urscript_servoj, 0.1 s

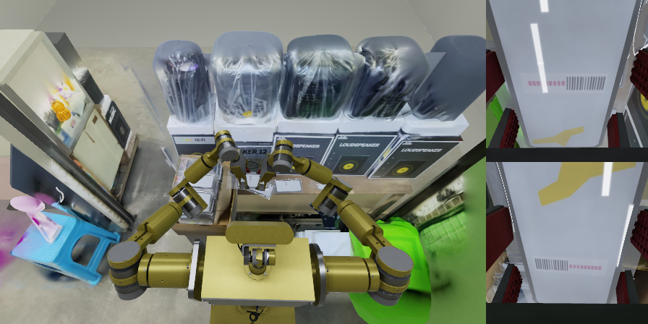R joints -30 104 -150 87 50 -106 -6, 446 -16 348, 10 24 -96, -99 6 -9, 74. L joints -146 -110 136 -82 -43 115 -159, 451 34 344, -1 -26 -96, 100 -3 0, 81. Camera -128 23 1432, 53 3 -85, 2 -100 -2
servoj([-0.5196, 1.8206, -2.6157, 1.5169, 0.8648, -1.8499, -0.1053]) # right
rq_move(26) # right
servoj([-2.5437, -1.9220, 2.3722, -1.4250, -0.7529, 2.0036, -2.7817]) # left
rq_move(7) # left

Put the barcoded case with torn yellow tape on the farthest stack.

rq_move(61) # right
servoj([-2.5520, -1.9093, 2.3864, -1.4239, -0.7734, 1.9897, -2.7882]) # left
rq_move(0) # left
